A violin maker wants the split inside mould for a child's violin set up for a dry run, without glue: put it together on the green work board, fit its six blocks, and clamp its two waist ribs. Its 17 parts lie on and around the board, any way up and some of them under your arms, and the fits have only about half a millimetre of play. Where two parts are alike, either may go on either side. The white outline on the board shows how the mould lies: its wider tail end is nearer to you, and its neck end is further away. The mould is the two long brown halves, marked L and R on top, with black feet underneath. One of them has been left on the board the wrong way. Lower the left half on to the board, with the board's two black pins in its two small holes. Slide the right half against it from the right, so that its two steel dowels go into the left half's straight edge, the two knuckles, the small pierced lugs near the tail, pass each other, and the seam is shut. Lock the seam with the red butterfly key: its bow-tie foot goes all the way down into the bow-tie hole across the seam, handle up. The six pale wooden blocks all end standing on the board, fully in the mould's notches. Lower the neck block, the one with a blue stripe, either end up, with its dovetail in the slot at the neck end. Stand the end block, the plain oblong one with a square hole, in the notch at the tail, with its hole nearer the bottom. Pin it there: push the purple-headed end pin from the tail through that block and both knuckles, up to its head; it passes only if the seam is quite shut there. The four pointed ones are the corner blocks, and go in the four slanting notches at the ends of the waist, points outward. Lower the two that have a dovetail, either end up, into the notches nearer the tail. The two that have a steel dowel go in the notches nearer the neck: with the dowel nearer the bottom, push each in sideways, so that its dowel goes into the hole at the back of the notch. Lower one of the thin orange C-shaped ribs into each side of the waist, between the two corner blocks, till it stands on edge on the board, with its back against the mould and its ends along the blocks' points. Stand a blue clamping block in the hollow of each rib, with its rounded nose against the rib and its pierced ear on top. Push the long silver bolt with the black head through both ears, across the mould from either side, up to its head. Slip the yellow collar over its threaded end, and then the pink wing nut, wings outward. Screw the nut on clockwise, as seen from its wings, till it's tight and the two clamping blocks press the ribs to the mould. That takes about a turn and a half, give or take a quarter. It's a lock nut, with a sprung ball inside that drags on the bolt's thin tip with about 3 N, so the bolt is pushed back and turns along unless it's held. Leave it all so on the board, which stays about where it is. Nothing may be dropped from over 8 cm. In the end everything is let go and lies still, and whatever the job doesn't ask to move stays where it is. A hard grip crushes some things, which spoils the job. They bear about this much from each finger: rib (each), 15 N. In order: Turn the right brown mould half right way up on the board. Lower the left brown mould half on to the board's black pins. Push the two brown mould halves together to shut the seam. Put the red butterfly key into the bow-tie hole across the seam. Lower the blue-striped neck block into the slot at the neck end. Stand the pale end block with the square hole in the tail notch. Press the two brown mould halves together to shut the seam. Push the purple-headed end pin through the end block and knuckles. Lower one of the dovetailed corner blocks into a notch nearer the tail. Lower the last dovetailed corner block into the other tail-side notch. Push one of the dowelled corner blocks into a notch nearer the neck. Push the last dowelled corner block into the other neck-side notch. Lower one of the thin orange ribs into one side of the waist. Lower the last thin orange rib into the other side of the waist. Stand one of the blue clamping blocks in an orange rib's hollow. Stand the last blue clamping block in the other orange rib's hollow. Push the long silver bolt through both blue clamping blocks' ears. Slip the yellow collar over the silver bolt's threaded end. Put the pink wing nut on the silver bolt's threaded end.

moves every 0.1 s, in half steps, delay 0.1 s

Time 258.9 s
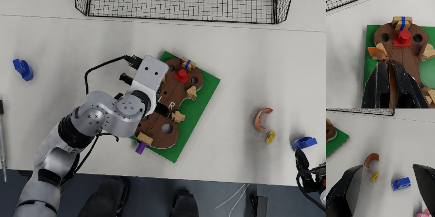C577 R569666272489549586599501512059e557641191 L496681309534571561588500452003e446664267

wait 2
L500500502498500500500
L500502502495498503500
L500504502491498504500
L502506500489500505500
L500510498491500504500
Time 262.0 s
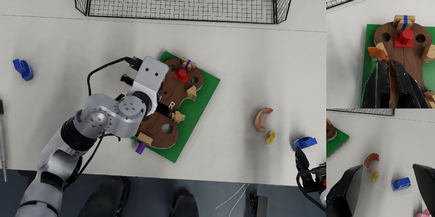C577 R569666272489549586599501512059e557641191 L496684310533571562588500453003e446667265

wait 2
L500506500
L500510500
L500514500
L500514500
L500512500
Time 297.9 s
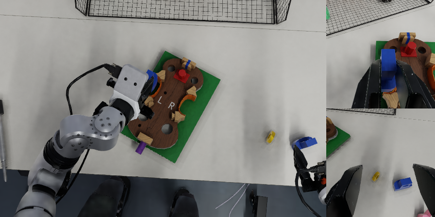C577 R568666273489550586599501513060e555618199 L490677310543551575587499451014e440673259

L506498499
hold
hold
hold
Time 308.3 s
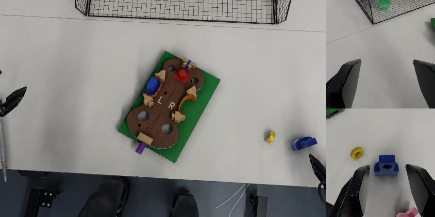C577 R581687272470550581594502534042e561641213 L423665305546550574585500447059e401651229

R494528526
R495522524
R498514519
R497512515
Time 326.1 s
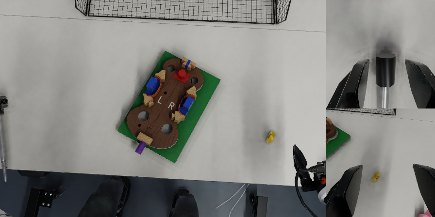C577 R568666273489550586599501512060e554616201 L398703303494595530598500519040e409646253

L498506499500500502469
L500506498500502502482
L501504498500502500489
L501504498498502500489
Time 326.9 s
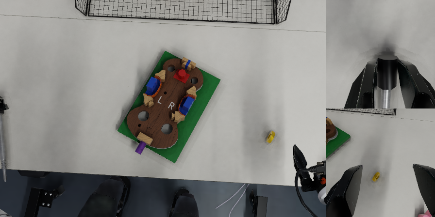C577 R568666273489550586599501512060e554616201 L398704304494595531598501519021e409647253

L501504498
L501504498
L501504498
L501504498
L501504498
R474504512500490500460 L502486500
R446510523500480500460 L502470500
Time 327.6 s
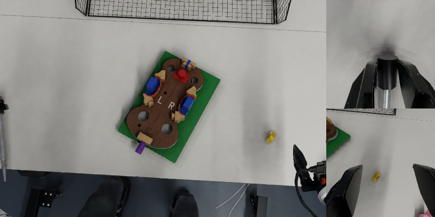C577 R567667273488550586599502512053e555616201 L398704303493595530598501519021e409647253

R444508525500480500460 L502468501
R437506529500476498479 L504452516
R430506533500474498493 L508442525
R420510535500468498500 L502436526
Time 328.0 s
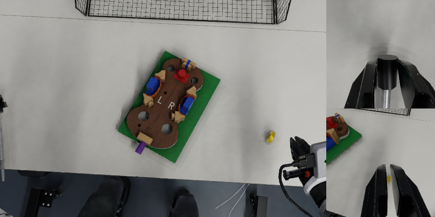C577 R558669277479551584597503523005e556618203 L399699305495595530598500518021e410644254

R420510535499468496500 L499442529
R420508535501468496500 L503446538
R418508536501470496500 L503452540497496505490
R418506536501470496500 L500460535500492510490
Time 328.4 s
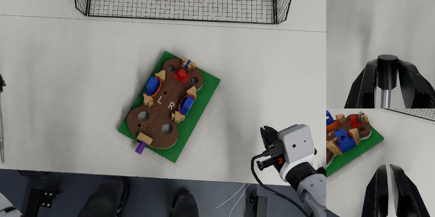C577 R545671282465552578592503539005e559624207 L404687314497594533599497517021e416638262

R418506536501470496500 L500464537507490513490
R420506535501470496500 L515464546514492509490
R422506535501470496500 L525466547522490507490
R424506534501470496500 L530470542526488506490
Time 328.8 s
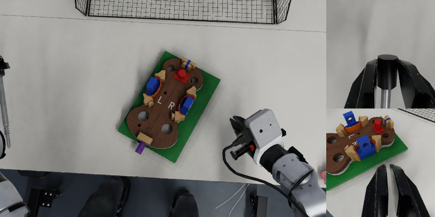C577 R530674288452553570583504555005e561631215 L406681321490592537598501522021e423635268

R428506533503470495500 L547466544533490499490
R428504533503470495500 L561458550540488497490
R426506536503472495500 L560458548544484496490
R444504525501480496500 L548458538537488493490e491544486
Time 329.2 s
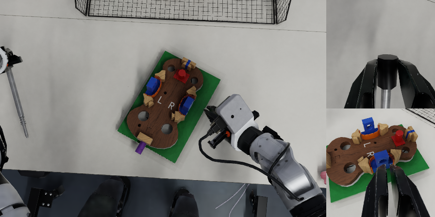C577 R516676294440553559571503570005e560637225 L412682326482586548595502532021e420644265

R473500515501488496500 L541454536539482493490e497540488
R493492506503496497500 L542466529538476495490
R491488504504496499500 L553476527539470491490
R491488504506496499500 L548468528540466487490
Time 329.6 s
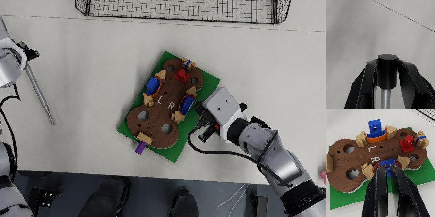C577 R514678295439555557569503572005e559639229 L418680330477578559591495542021e421653263

R491488504506496499500 L543468525535462484490
R489486505506496501500 L538474520531460483490
R491488504504496501500 L535478517525458482490
R493490504 L535482517520458479490
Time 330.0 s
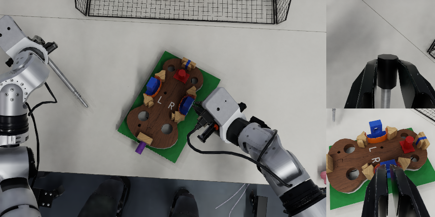C577 R513677295438555557569502573005e559639229 L427679333469571564576478561021e428661264

R495492503 L534484515511462475490
R499496502 L534486515503464470490
L536492512495470468490
L539496509488474468490
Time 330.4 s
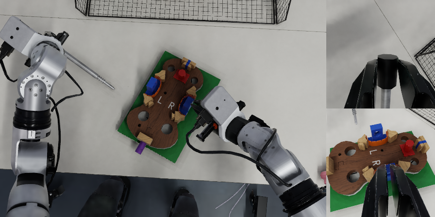C577 R512676296438554557568502573005e558639230 L433679334468575558558467574021e436662266

L539500509480482468490
L541504509476490467490
L543514507470504470490
L544520504469512474490
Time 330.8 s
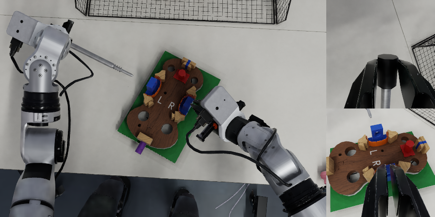C577 R512676296438554557568502573005e558639230 L439681335478587544543468584021e442655271

L531512503480512484490
L518514500490508492490
L513512503
L512502509504504499490
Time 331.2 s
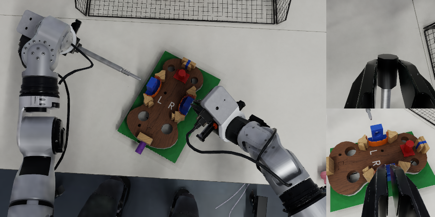C577 R512676296438554557568502573005e558639230 L443687334489594532544476586021e444647274

L512500509504504501490
L512498509
L511494512507504503490
L511498510507504503490
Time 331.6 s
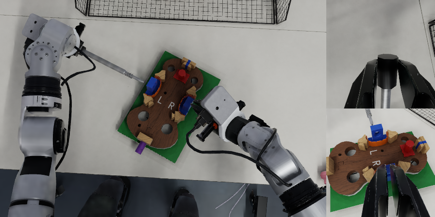C577 R512676296438554557568502573005e558639230 L445689334491595531545476586021e444647274

L506496509505502503490
L507488511507502503490
L503482512507502503490
L503478514509502504490
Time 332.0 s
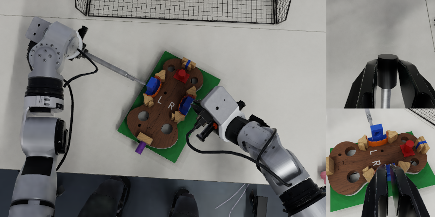C577 R512676296438554557568502573005e558639230 L446692333491595530545477587021e445647274

L503478514507502503490
L503478514507502503490
L502486508505502503490
L497492505
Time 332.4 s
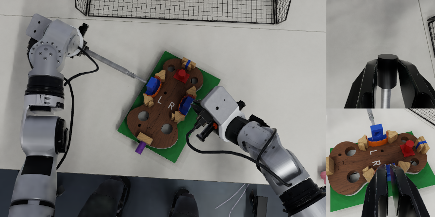C577 R512676296438554557568502573005e558639230 L446690335491594532545476586021e445646274

L501492504
L504496501
hold
hold
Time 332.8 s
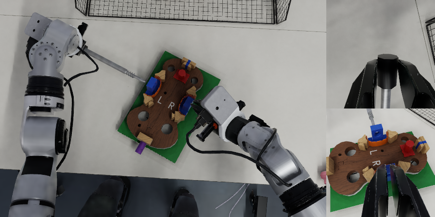C577 R512676296438554557568502573005e558639231 L446689335490594533546475585021e445647274

R475504516 L505496503502502500490
R452508532 L506494507504502501490
R440516541 L509496502
R446522541497504497500 L512498499
R446522541 L513500495
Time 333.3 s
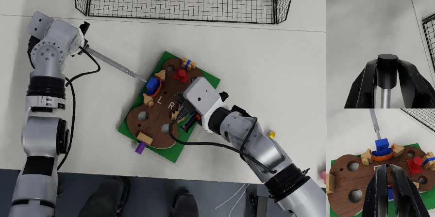C577 R503677301436552556567502575005e554642237 L447688335489593534547474584021e445648274

R451520538 L513500493
R471516527 L511502493
R481516523 L509500494
R480514521 L511502493
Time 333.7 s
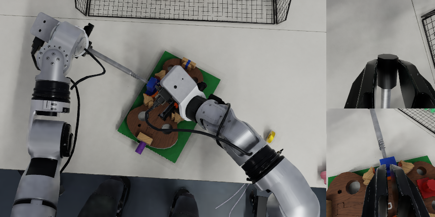C577 R494679307437553557568502573005e548645245 L449688334488593535547474584021e446651273

R477514516 L509502494
R492518510 L511504493
R499524504 L508504492
R499522502 L510504491
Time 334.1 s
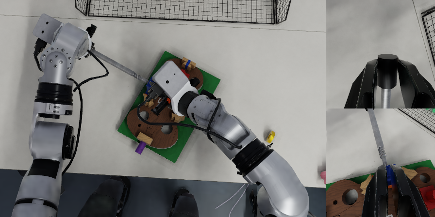C577 R491681309437553557568502573005e545646248 L451688334488593535547474584021e447652273

R500524498 L510502491
R503522497 L513502493
R501516496 L509504494
R499510496 L508504492
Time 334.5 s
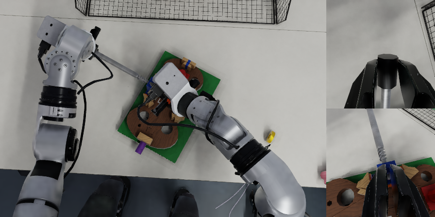C577 R491684310438554557568501573005e544648248 L453688333489593535547474584021e448654272

R499508496 L510504491
R499506496 L511504493
R499506496 L503504495
R499506496 L499506496
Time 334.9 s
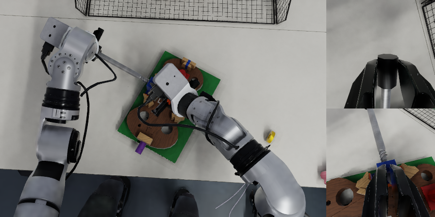C577 R491684310438553557568501573005e544648248 L454688332489593535547474584021e448655272

R499506496 L500506498
R500504498 L500506498
R500504498 L500506498
R500504498 L501504498
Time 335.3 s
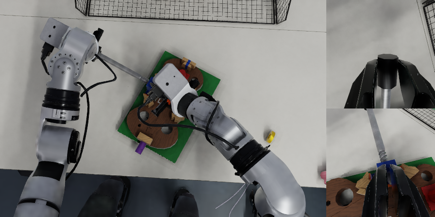C577 R491684310438553557568501573005e544648248 L454688332489593535547474584021e448656271

R500504498 L500504498
R500504498
R500504498
hold
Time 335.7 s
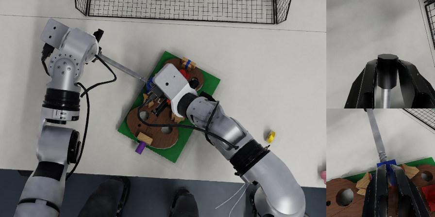C577 R491684310438553557568501573005e544648248 L454689331489593534547474585021e448656271

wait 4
L505500497
L511502493
L513502493
L515500492
L515500492
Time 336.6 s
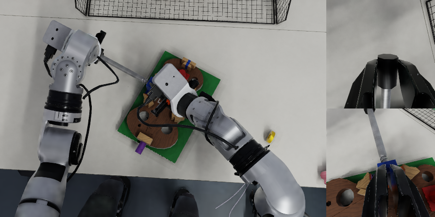C577 R491684310438553557568501573005e544648248 L456689330490593534546474585021e449657271

L513500493
L511500493
L513498493
L513498493
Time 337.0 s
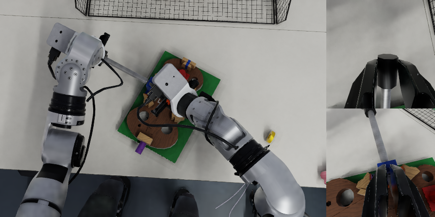C577 R491684310438553557568501573005e544648248 L458689329491594534546474585021e450659270

L513498493
L513500493
L514500497
L507498496
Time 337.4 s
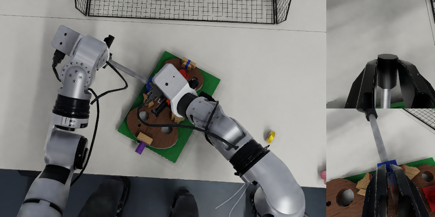C577 R491684310438553557568501573005e544648248 L460689328490594534546474585021e451659270

L511498493
L515498492e463486507
L516498490e461486507
L522504487
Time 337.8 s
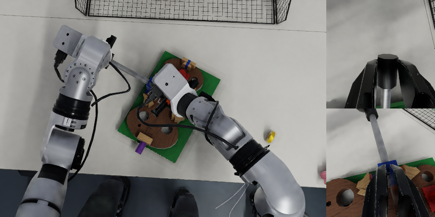C577 R491684310437553557568501573005e544648248 L459688328487592536545474585021e449659270

L529508485
L500500500
L500500500
hold
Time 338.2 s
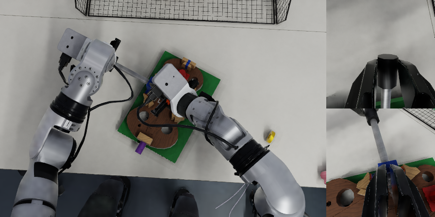C577 R491684310437553557568501573005e544648248 L463689326489593535547474584021e445657271

hold
hold
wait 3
L503500497
L509498494
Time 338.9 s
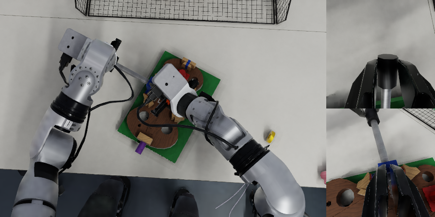C577 R491684310437553557568501573005e544648248 L463689326489593534547474585021e446657271

L510500498
L508502498
L506500501
hold
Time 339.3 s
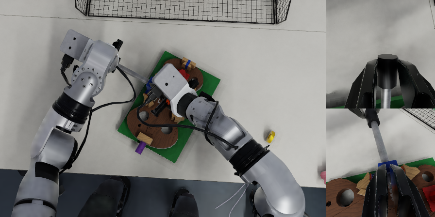C577 R491684310437553557568501573005e544648248 L464689326489593534546474585021e446657271

hold
hold
L508500498
L514500497504502501490
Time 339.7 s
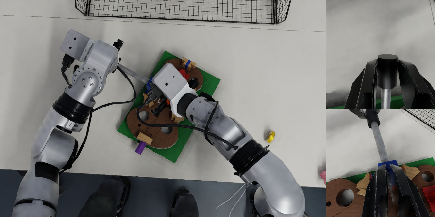C577 R491684310437553557568501573005e544648248 L464689325489593534546475585021e446657271

L512500497
L508500500
hold
hold
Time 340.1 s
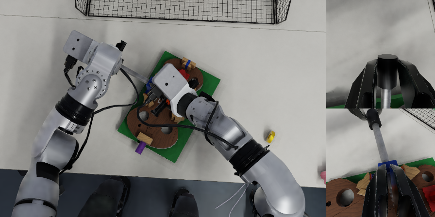C577 R491684310438553557568501573005e544648248 L466689325488593536547474584021e446658270

hold
L506502499
L506502499
L504502499
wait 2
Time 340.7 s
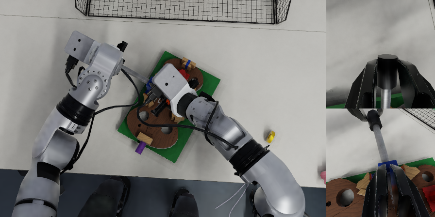C577 R491684310438553557568501573005e544648248 L466689325488593536547474584021e447658270

hold
L498498500503496503490
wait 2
L499496502
L499496502
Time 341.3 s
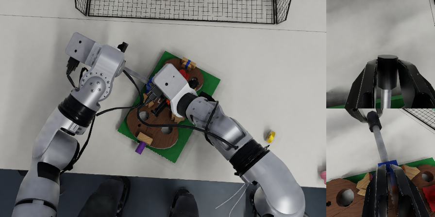C577 R491684310438553557568501573005e544648248 L466690325486592536546474585021e447658270

L499496502
L499496502
L499496502
L499496502
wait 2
L497496503503498503490
L497498503
